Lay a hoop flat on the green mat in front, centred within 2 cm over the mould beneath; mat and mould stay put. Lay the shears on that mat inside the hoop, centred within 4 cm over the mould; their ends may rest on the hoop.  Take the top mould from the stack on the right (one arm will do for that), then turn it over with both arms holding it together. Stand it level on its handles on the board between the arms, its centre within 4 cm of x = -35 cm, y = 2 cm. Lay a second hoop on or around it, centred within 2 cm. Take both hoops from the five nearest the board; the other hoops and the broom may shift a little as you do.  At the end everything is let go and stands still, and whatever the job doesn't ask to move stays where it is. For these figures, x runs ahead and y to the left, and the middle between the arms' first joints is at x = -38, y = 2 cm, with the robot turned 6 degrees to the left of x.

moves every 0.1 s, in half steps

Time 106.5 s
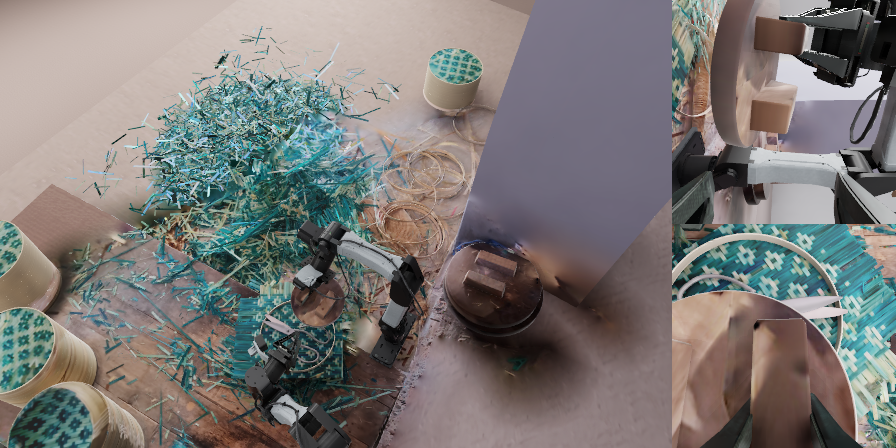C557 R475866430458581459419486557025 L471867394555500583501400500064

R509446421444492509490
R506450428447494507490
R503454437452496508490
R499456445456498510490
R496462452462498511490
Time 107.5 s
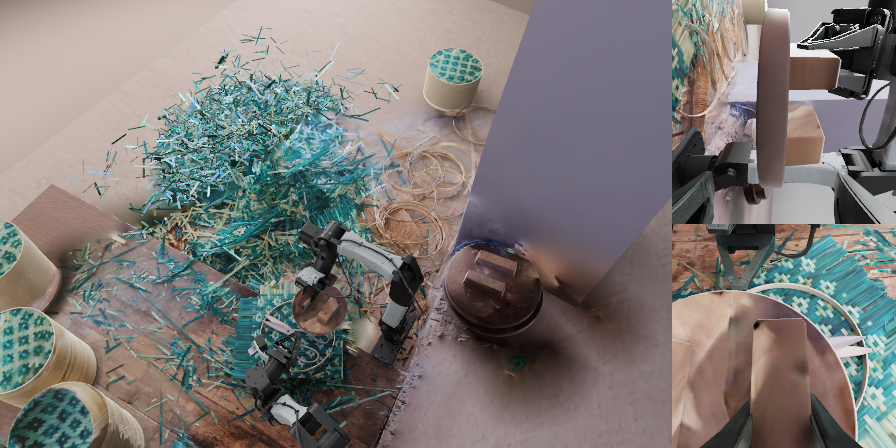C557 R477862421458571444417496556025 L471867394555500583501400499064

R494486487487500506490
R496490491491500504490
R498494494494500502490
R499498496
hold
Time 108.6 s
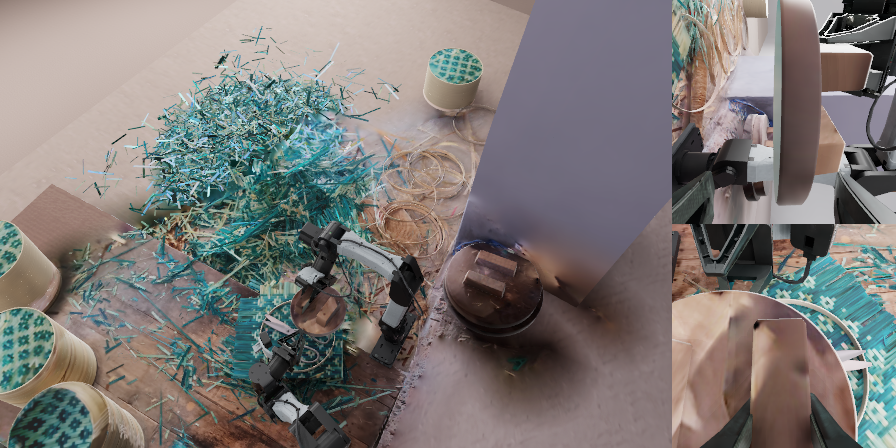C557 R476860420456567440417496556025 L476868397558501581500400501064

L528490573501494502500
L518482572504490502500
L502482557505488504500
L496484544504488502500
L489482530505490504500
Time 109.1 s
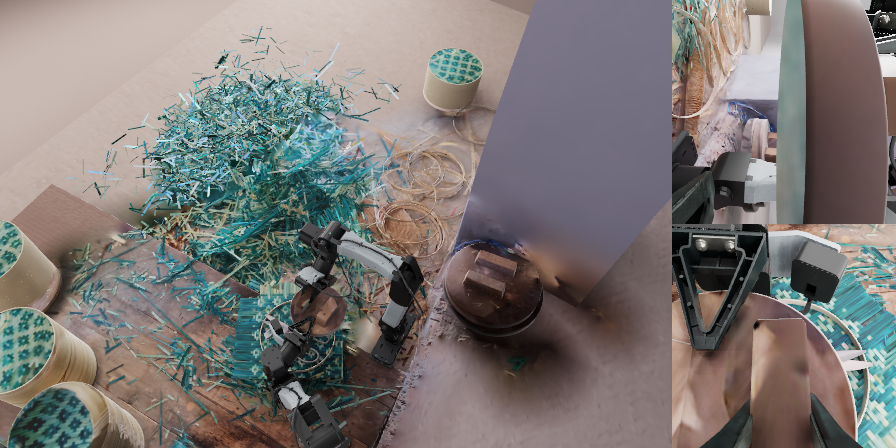C557 R476860420456567440417497556025 L482869407558502582500400502064

L487480521505492504500
L487482513505494504500
L488484511504496502500
L490484510
L490484510
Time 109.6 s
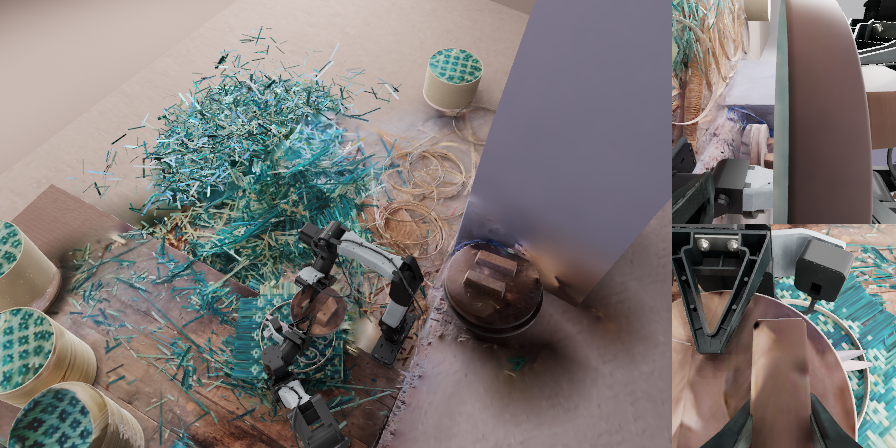C557 R476860420456567440417497556025 L481868408556501583501400501064

L491488508
L495494506
hold
hold
hold
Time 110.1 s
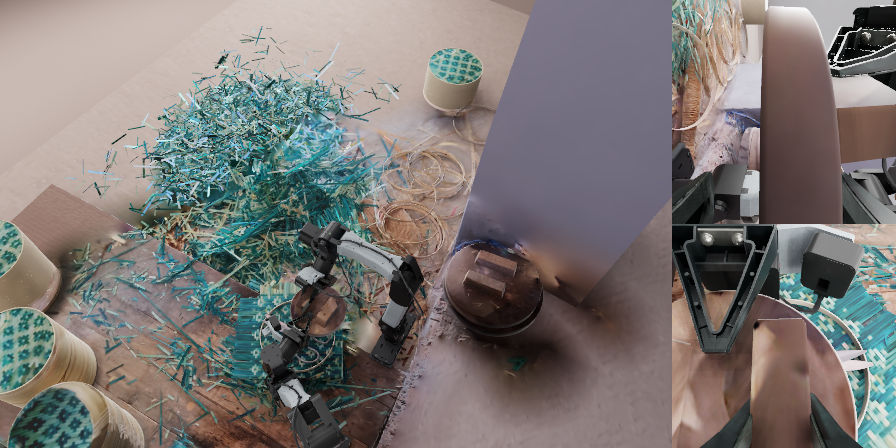C557 R476860420456567440417497556025 L480867409555501583501400500064

hold
L500500500500500500460
L500500500500500500460
L500500500500500500460
L501504497499500498475
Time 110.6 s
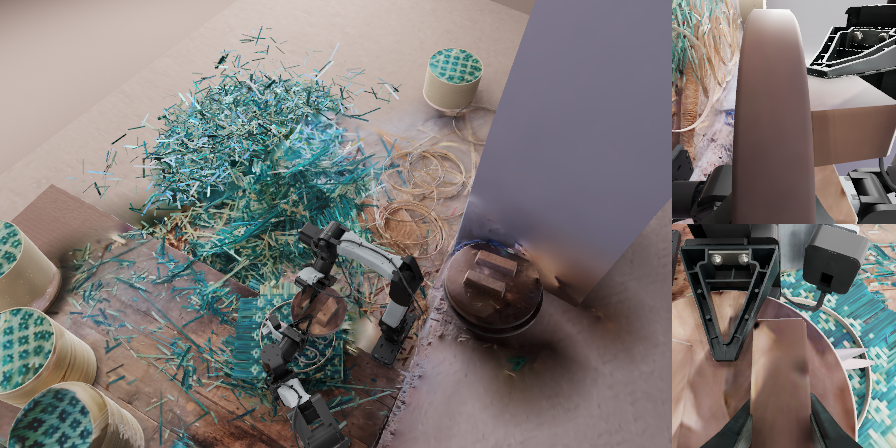C557 R476860420457568440417497556025 L481866409556500583502400499020

L501506497499500498481
R498496501 L501506497499500498481
R498496501 L503506498499500498481
R500490500503500508490 L502500499502500503490
R500484500506500513490 L502496499506500508490
R504466499518500526490 L501484502516500523490
R511450498528500541490 L502472503528498537490
R519424496543498563490 L503452505542498558490
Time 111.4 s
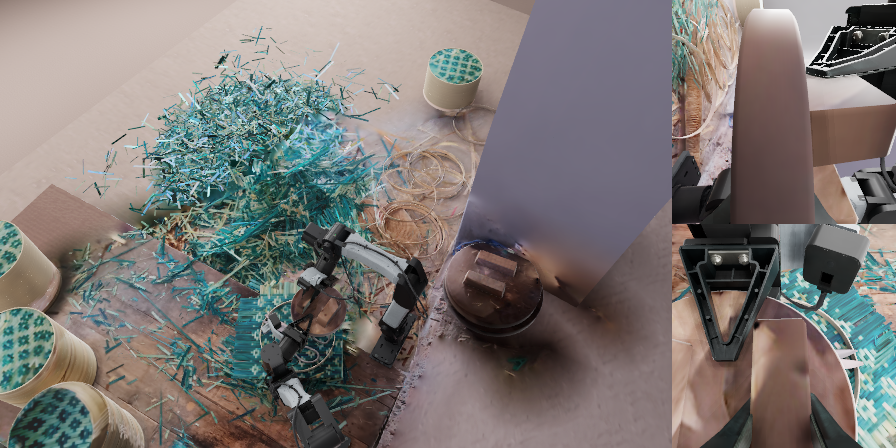C557 R477858420451568445418486556025 L481865410556500583511401492020

R525406495555498577490 L503438508553498570490
R530396491564496590490 L501428509563496585490
R528394488569494598490 L500424510569496594490
R528398484573492600490 L497422509571492597490
R526398482575490604490 L491416508575490599490
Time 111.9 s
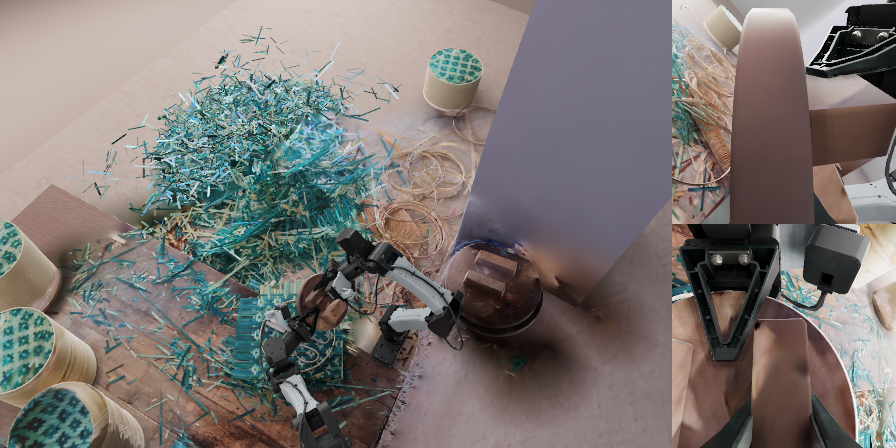C557 R485843418419551470441432543025 L484854411560497580554427458020

R524402479577488602490 L490416507575490596490
R523408477578486600490 L487412506575488596490
R522410475577484595490 L488410503575486592490
R521412474578484592490 L488406501575486589490
R521414471577484588490 L489406495575486585490
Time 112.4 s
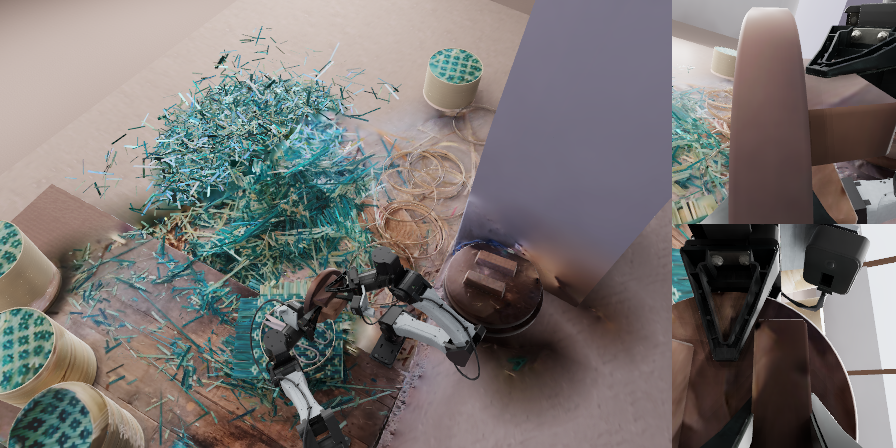C557 R492835415403516483481403514025 L486846412562498579576477439020

R524412467579484587490 L492404491575486582490
R524412464576484584490 L495402489573486579490
R528412464578486582490 L500400486573488576490
R532412461576486579490 L505398482572490574490
R535416459575488577490 L508400480571492572490
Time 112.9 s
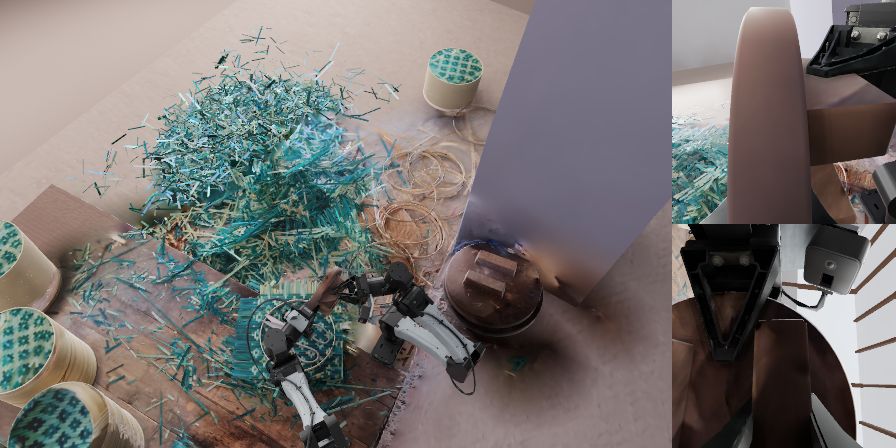C557 R495832413403489479514402488025 L485841412559498581579519442020

R538418457573492576490 L515400475570496571490
R542420452573494576490 L520402472569498569490
R547424451575496577490 L525404469570500571490
R550428449576498579490 L528406466570502574490
R555434446576502584490 L531406464572504577490
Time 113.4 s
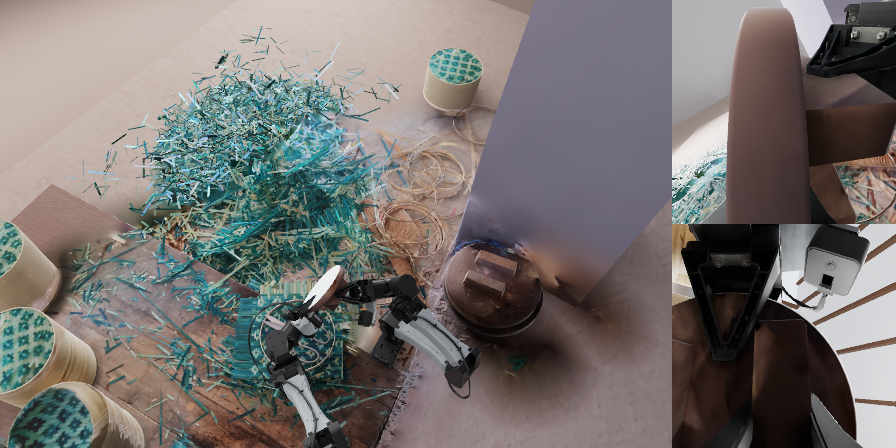C557 R497829409410468471540415466025 L486835410558495581570553453020

R558436443576504586490 L539408461571506580490
R563438443575508589490 L546408457572508581490
R564442444574510590490 L550410456571510580490
R566444448567510588490 L553416457567510578490
R564448452560510585490 L554420458561510572490
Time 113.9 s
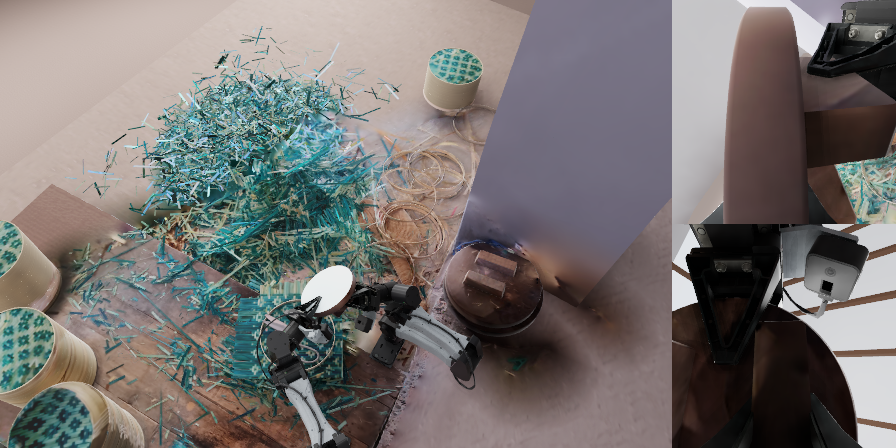C557 R502826403424450459564446445025 L490826406562495579544585471020

R562450456553510578490 L553428461554510565490
R559456459545510573490 L552436462548510559490
R556462464538508563490 L548446467539510551490
R550468471530508555490 L542454473534510542490
R544472475524506546490 L536464478527508532490
